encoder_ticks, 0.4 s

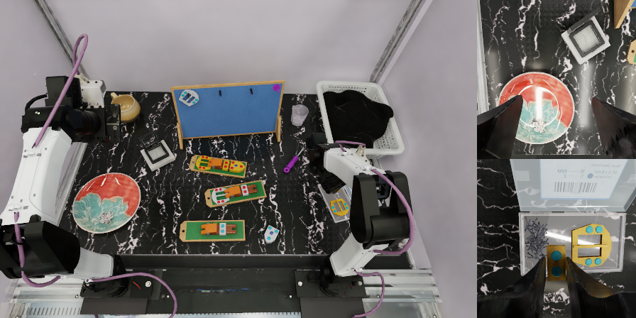R joints 5 98 58 -48 41 76, 294 -364 57, 11 -65 -75, -96 -28 10, 20. L joints 7 85 88 -55 4 5, 355 340 251, 62 1 -78, 1 -100 0, 77. Camera -124 -21 889, 54 -2 -84, 0 -100 2
2109,3161,2713,1506,2516,2912,20,2129,3010,3048,1418,2093,2101,77

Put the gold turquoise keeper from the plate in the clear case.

2107,3155,2714,1555,2550,2920,7,2129,3010,3048,1418,2093,2101,78
